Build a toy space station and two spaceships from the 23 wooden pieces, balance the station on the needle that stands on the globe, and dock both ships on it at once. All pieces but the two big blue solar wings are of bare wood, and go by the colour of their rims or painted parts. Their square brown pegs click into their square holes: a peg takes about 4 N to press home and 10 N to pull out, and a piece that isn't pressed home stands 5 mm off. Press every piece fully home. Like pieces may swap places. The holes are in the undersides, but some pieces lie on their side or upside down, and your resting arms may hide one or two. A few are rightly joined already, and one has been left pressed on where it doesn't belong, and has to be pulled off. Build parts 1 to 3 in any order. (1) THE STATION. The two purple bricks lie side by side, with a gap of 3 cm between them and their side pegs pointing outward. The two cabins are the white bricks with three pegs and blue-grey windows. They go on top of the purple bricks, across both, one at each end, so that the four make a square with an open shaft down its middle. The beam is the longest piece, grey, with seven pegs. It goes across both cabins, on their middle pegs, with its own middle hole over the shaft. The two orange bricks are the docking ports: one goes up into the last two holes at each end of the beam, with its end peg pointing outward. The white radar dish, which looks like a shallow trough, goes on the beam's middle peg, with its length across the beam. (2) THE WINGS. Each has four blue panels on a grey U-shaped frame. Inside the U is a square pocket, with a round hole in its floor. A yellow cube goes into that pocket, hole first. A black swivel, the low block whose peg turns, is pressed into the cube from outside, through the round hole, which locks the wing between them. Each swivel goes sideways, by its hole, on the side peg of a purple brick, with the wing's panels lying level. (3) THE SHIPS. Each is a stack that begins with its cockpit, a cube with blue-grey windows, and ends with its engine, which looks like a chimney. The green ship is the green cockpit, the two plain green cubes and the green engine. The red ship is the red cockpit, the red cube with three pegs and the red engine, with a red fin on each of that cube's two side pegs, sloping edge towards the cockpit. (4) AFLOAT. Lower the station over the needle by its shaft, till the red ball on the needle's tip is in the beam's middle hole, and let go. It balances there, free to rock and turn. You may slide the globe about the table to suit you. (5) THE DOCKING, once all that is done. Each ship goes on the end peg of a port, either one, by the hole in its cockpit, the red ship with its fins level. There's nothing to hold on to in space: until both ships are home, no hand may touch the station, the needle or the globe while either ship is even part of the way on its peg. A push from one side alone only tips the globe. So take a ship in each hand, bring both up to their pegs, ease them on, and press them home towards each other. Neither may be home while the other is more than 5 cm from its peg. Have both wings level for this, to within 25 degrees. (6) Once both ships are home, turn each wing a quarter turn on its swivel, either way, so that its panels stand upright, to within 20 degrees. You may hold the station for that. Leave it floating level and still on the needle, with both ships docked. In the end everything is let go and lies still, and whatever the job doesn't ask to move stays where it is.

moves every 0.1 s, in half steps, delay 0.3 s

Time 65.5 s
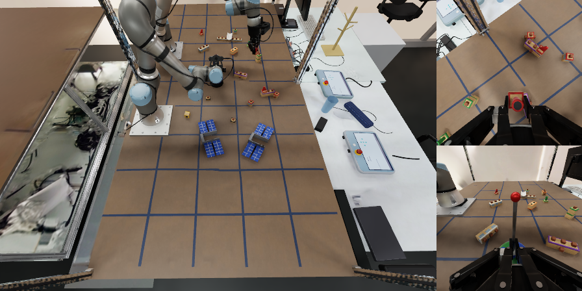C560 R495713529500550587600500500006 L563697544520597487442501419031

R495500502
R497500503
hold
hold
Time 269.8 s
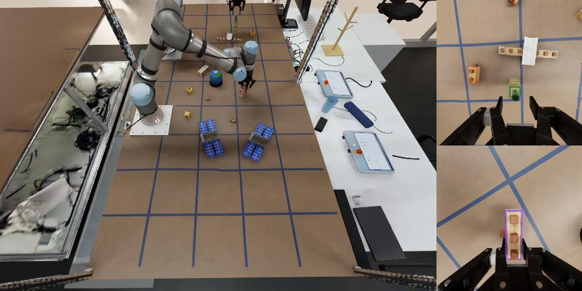C560 R545736501499600500413499550032 L539708692500600501400500503055

hold
R500508500
R500508500
R500508500
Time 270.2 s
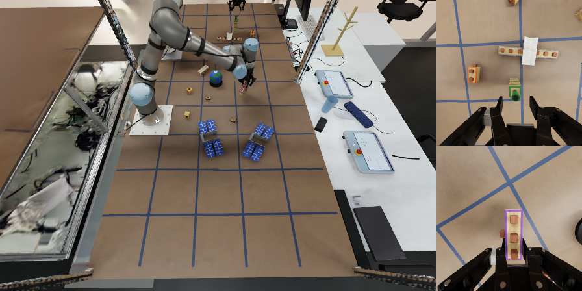C560 R545732501499600500413499550032 L539708692500600501400500503055

R498508499
R498508499
R498506499
R498504499
hold
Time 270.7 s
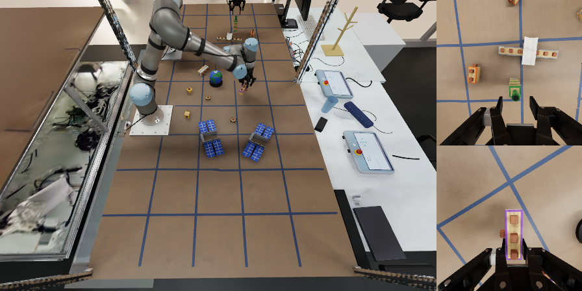C560 R545732501500600500413500550032 L539708692500600501400500503055

hold
hold
hold
R501498503500498500490
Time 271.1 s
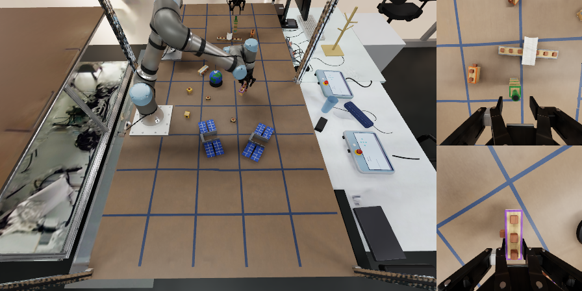C560 R545733501499600500413499550032 L539708692500600501400500503055

R504496511500490500490
R507492525500478500490
R510488542500464500490
R511486559500448500490
R512482577500434500490
R512480593500422500490
R510476607500412500490
